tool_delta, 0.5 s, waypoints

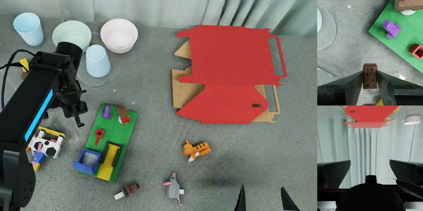R 271 619 82, 3 15 99, -100 1 3, 83. L -165 789 337, 4 100 6, 36 4 -93, 23. Camera 853, 8 91 40, 100 -8 0

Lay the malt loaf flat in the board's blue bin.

R500500500 L501550486488496585488
